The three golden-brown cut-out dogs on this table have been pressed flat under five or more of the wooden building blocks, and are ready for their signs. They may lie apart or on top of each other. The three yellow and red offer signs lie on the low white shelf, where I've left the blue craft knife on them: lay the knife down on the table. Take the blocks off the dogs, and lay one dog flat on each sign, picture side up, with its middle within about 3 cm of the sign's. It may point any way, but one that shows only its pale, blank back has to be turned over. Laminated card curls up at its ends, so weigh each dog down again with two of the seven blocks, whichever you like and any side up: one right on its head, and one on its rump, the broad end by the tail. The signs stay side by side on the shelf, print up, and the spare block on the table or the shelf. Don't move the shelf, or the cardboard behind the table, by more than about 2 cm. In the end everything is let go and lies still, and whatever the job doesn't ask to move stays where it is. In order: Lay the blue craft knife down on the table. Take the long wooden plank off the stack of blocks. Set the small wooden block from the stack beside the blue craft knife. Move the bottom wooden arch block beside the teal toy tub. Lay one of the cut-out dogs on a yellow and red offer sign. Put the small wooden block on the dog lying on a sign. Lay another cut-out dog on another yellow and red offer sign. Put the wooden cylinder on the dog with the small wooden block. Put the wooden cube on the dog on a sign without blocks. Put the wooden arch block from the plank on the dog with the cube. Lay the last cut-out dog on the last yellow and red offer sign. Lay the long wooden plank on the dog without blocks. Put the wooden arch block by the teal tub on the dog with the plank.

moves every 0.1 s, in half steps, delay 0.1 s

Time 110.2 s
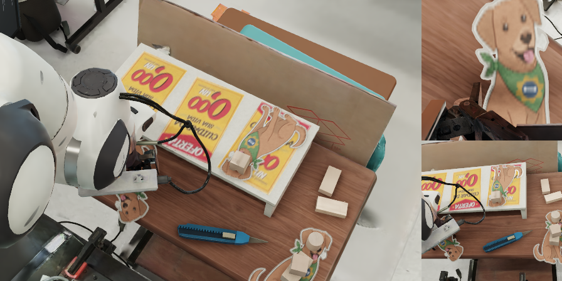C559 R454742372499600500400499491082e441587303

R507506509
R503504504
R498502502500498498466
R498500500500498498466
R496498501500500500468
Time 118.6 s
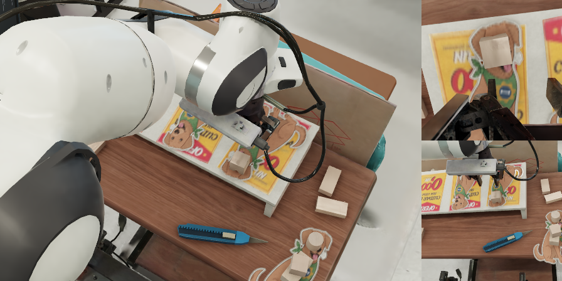C559 R514710378499600498419501559055e453585295

R544494436506496497500
R551494428506498497500
R541494442506498497500
R544494439506498497500
R546494437506498497500
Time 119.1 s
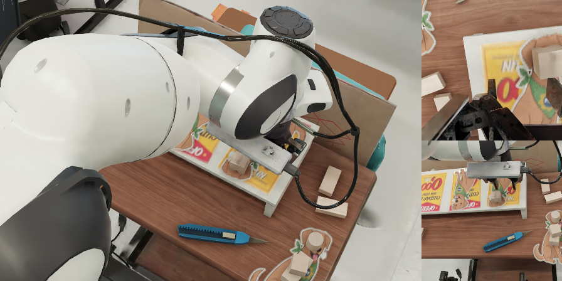C559 R524710366499600498419500559055e456584291

R553496430506496497500
R541496444506498497500
R544496441507498495500
R546496439507498495500
R553498432505496495500
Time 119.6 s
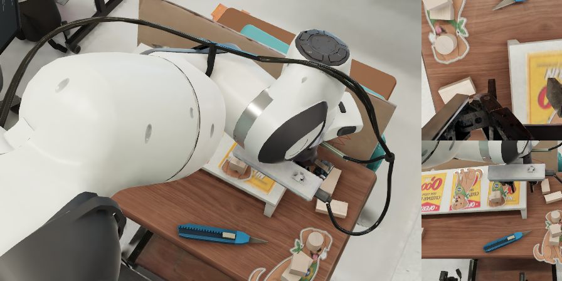C559 R533710357499600498419500558055e459583288

R541498444505498495500
R543506444505498495500
R543516444505498495500
R546524441505496495500
R542524450505496495500
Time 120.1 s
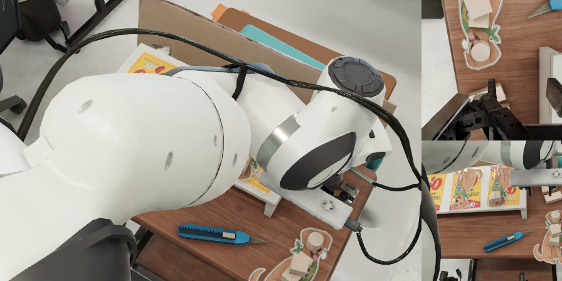C559 R542711346499600499418500557055e462584286

R532536465505498495500
R522544481503498495500
R513548490503498495500
R509548495503498495500
R511540494505498495500
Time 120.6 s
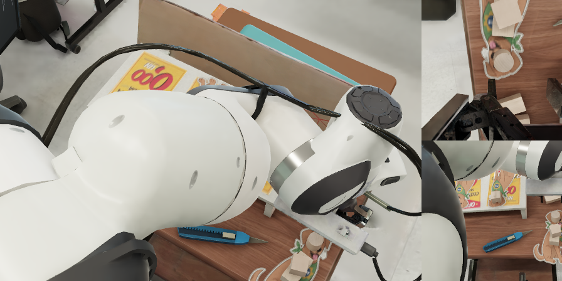C559 R546718341499600499418500557055e465586286

R511532494505498495500
R513526494505498495500
R512524496505498495500
R512524496505498495500
R510524499503498495500
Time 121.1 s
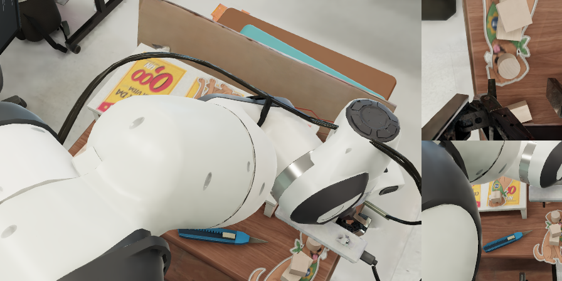C559 R547721339499600499417500556055e467588287

R508518501503500495500
R508512503505500495500
R508508503505500495500
R508506503505500495500
R508506503505498495500
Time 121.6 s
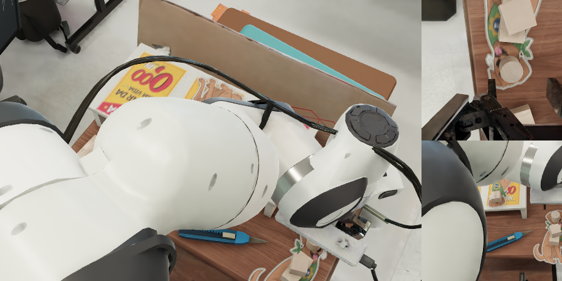C559 R547723339499600499417500556055e468589287

R508506503505498495500
R504506501
R500504498
R498502498
R496500499
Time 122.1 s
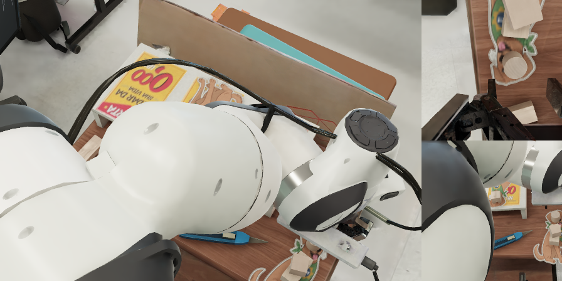C559 R549724339501600501417500556055e468589287

R496498501
R498496500
R498496498
R500496498
R500496498
R500496498
R500496498
R497518496
R497536496
R497548494
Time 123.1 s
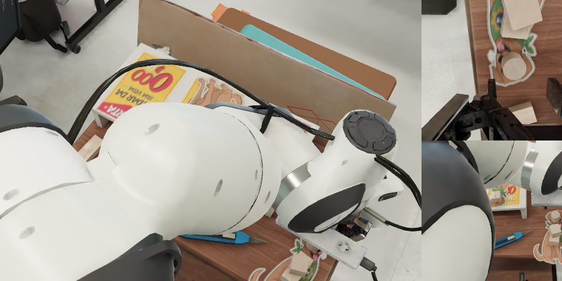C559 R548726339501600501417500556055e469590287

R500554498
R502552500
R505546503
R505540505
R505534505
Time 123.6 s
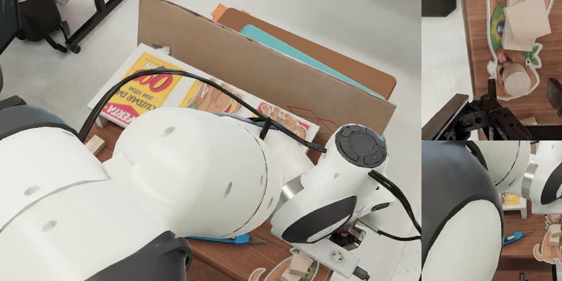C559 R547732338501600501417500556055e471591289

R507532505
R507532505
R507530507
R507526507
R507520507
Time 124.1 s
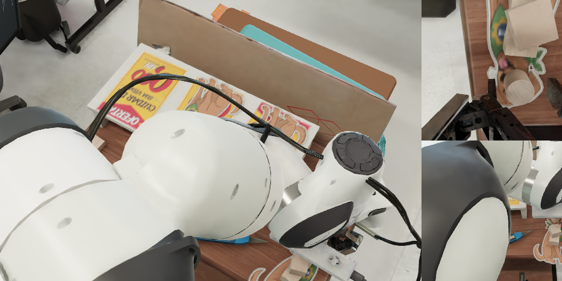C559 R547735337501600501417500556055e472593289

R507516509
R507512509
R507512509
R507512509
R509512507500500500460
R509510507500500500460
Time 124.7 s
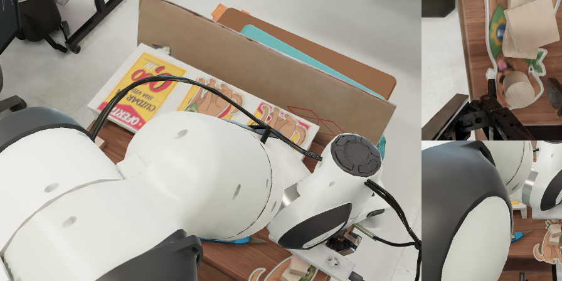C559 R547737338501600501417500556052e472594290

R507506505500500500460
R505502503500500500460
R502500502500500500466
R500498500500500500471
R498498498500500500471
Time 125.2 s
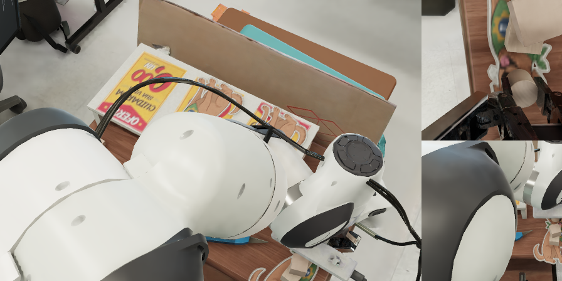C559 R548738339501600501417500556029e473595290

R498498498500500500471
R498478498
R498460498
R496418503
R492378503
R481358523
R469350541
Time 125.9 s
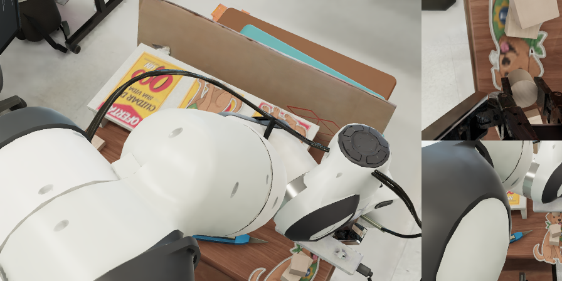C559 R550727341502600503417500556029e470591289

R462382560494502503490
R457418570492502503490
R459450570490502501490
R463478572490502501490
R470490573490504499490
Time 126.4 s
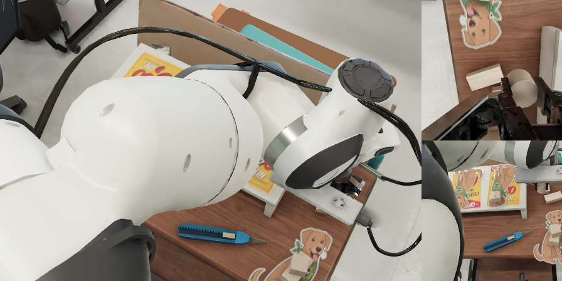C559 R544710357500600505416497555029e464586288

R476498576490504499490
R479502580488504500490
R481502581488504500490
R483502583488504500490
R485502583490504497490
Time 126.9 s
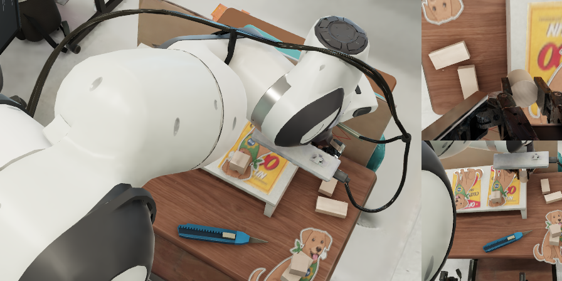C559 R538710373499600505416497555029e463590294

R485504583490504497490
R486504577490504497490
R491504556490504497490
R496508545489504495490
R499510534489504495490
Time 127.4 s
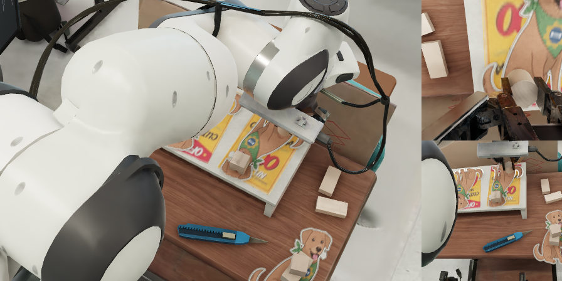C559 R534711389499600505416496555029e464597301

R498512531489502495490
R498510527490502497490
R499508522490504497490
R500504514489504495490
R503508504489504495490
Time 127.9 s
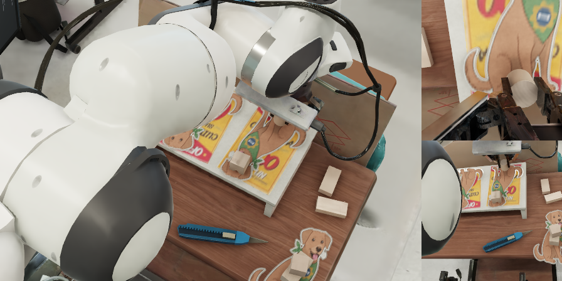C559 R533713395499600505416496555029e465601304

R502510498489504495490
R503514494489504495490
R503516492489504495490
R503512492489502495490
R503506494489502495490
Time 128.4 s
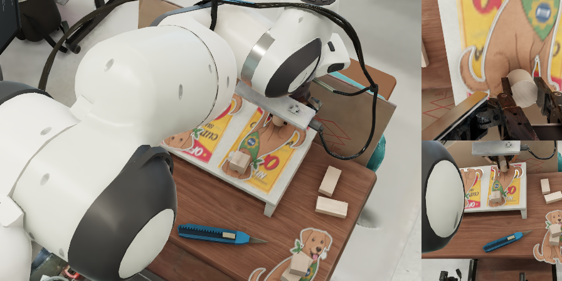C559 R533716395498600505417496555029e465603306

R505502493491502495490
R503498494491504495490
R503496494491504495490
R503496494491504495525
R501498494491502495525
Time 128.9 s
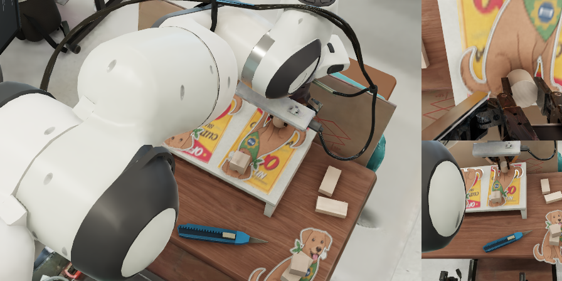C559 R533716395500600503417498556032e465603306

R501498494494502497525
R501500496496500499519
R501500496498500500511
R503502495
R502502498
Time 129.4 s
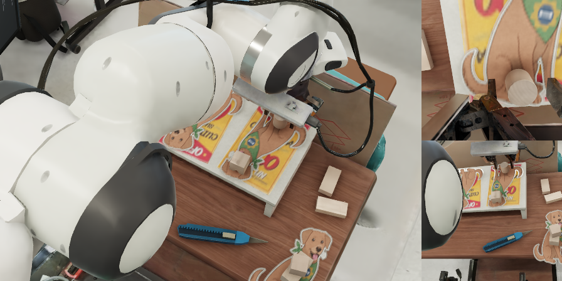C559 R533716394500600500417500556055e465604307

hold
hold
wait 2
R498472500
R498444498
R500410468
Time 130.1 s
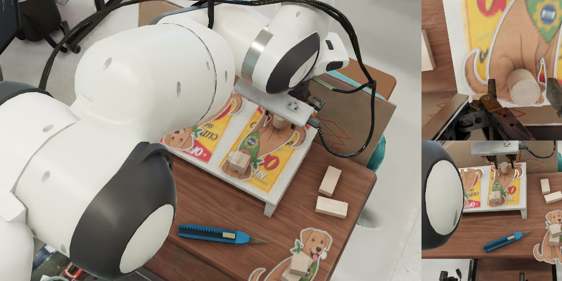C559 R534715395501600500417500556055e464602306

R500384437
R499400407
R495430386
R489462372
R483484393
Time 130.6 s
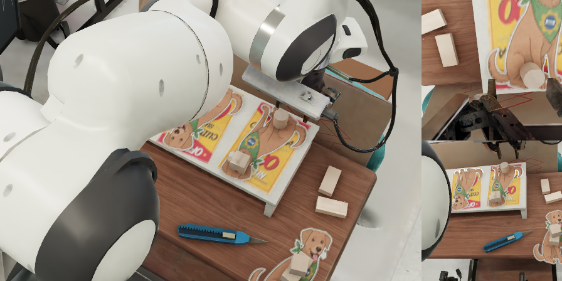C559 R537699384501600500418501557055e462594299

R484496397502492500500
R486502401504486497500
R490504394506482497500
R490502411506484497500
R489500407506482497500
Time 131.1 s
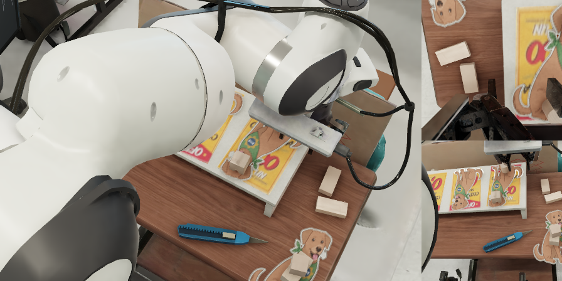C559 R537700368499600498415500553055e460586291

R489498405506480497500
R490500396506476497500
R490498413506480497500
R492498408505480495500
R491500406505480495500
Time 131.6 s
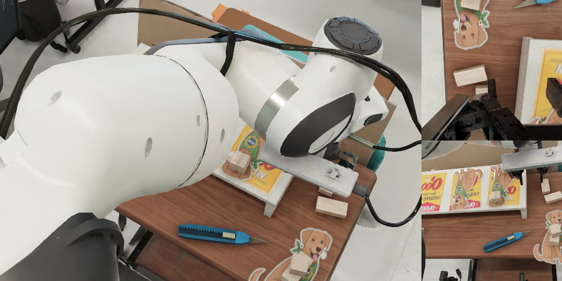C559 R539701353498600498410499544055e459581284

R490502398505478495500
R488500415505482495500
R490510415505480495500
R490518413505478495500
R490526411505476495500
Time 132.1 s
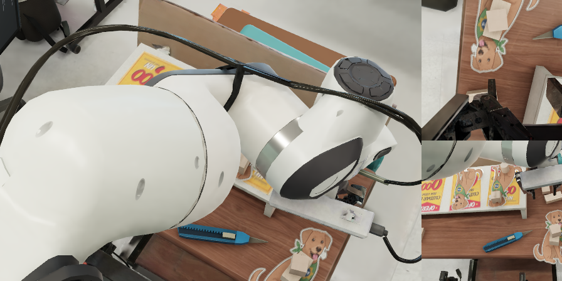C559 R540704337498600498406499533055e457578278

R489524423505480495500
R488530443505482495500
R487534463507484495500
R487536476507486495500
R487534482505488495500
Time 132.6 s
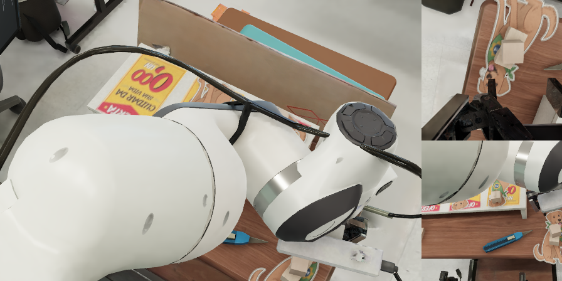C559 R540709328499600498403499525055e458577276

R492532485505490495500
R494530489505492495500
R497528490505492495500
R497526490506492497500
R497524490506492497500
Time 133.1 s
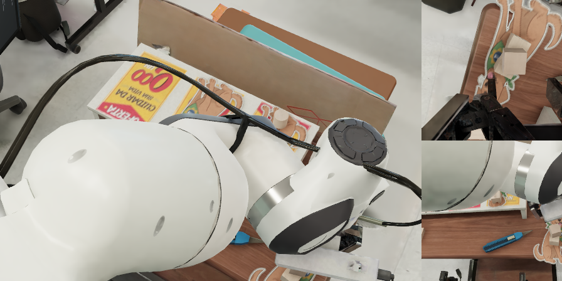C559 R539714326499600498402500521055e459578277

R497524490508492497500
R495518493508494497500
R493512495508496497500
R492506499508498497500
R492504501508498497500
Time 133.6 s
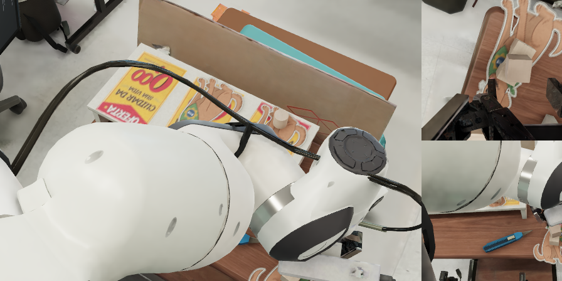C559 R540717325499600497402500519055e460579277

R492504501508498497500
R492504499508498497500
R492502499506500497500
R492498497
R494494499
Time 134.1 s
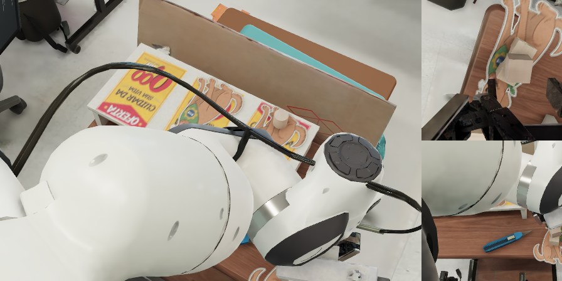C559 R539718325500600500402501518055e460579277

R494492501
R496492501
R498494500
hold
hold
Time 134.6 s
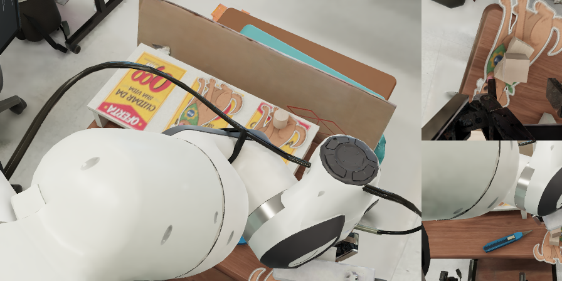C559 R538717325501600501402501518055e460579276

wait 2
R500524500500506500500
R500542498500510500500
R502556500500512500500
R504560499500512500500
R506556503498510500500
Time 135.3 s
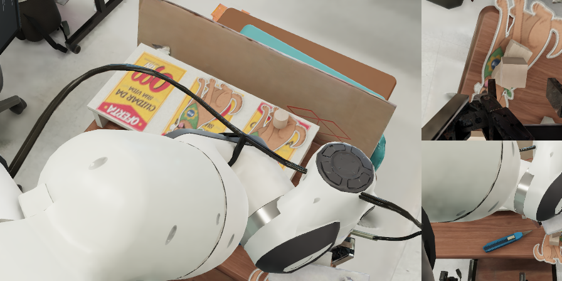C559 R537722324500600501402500522055e461580278

R508548503498508500500
R509538505500506500500
R511532509500506498500
R511530509
R511530509
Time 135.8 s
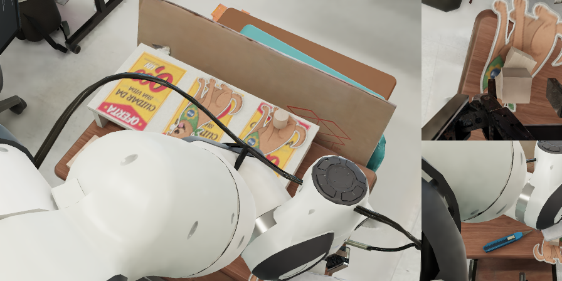C559 R537727324500600501403500523054e464582280

R509530509
R509524509
R509518509
R511514509
R511510509
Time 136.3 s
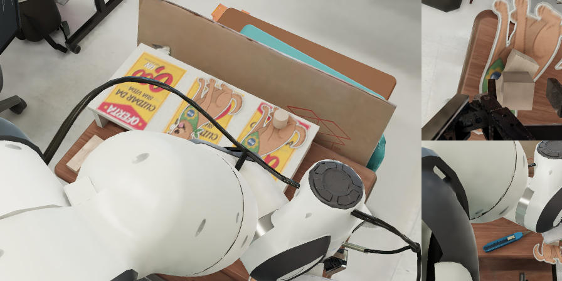C559 R537730324501600501403500523054e465583281

R511510509
R509508507
R507506505500502500460
R504504501500502500460
R502500500500500500460
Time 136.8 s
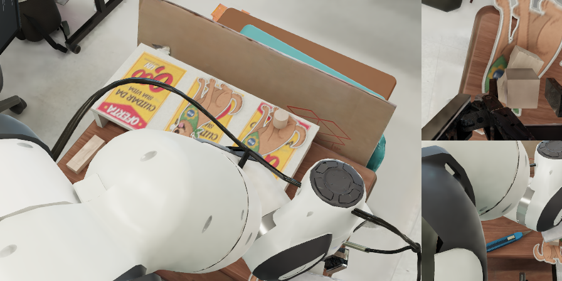C559 R538731325501600501403501525038e466584282

R500498500500500500460
R500498498500500500466
R498498498500500500470
R498498498500500500470
R498498498500500500470
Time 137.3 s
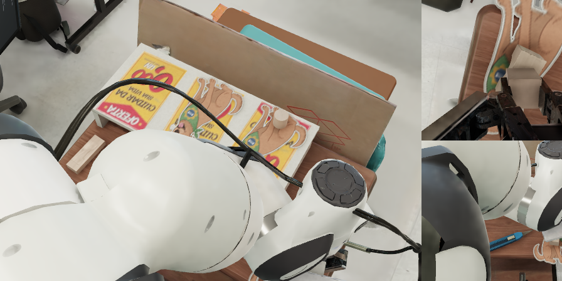C559 R539731325501600501403501526029e465584281

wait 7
R496474501
R496452501
R478414517
R458384532
R436394547
R421414557
R415442556494498503490
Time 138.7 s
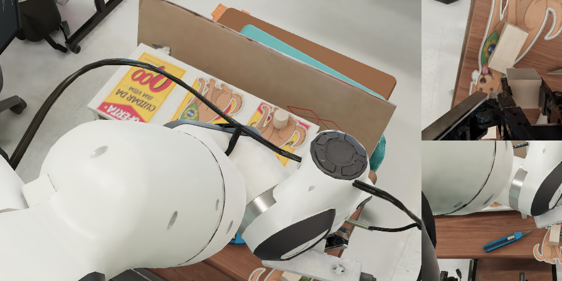C559 R535716334502600504404501526029e459579278

R432468535492498503490
R438482533492498503490
R438488537492498503490
R434488545492498501490
R443490538494498501490
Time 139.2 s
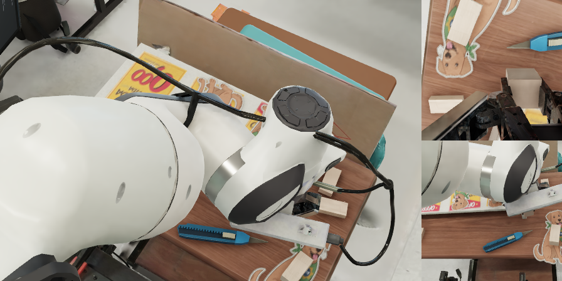C559 R523712344501600504403500526029e453576278

R441486542494498501490
R439486543494498501490
R436484549492498501490
R447484538492498501490
R447484544492498501490
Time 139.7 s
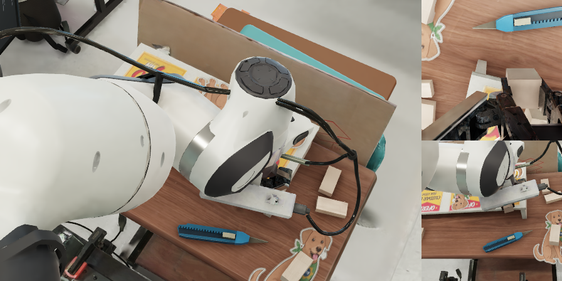C559 R512711355500600504403499526029e450576280

R448482549492500499490
R443482558492500499490
R454486547492498499490
R452488549492498499490
R454490551492498499490
